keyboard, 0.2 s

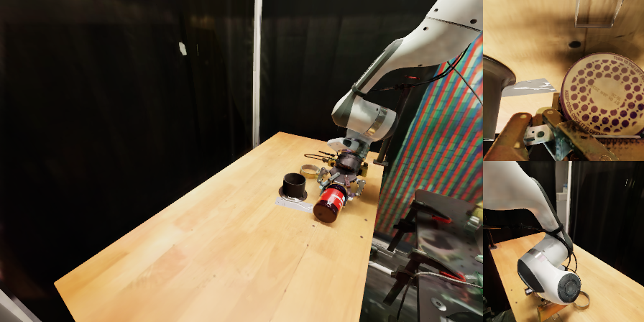R 298 438 505, -47 67 -57, 77 0 -63, 70. Camera 472, 0 49 87, 100 1 0

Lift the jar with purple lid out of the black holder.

> d1 f2 z18
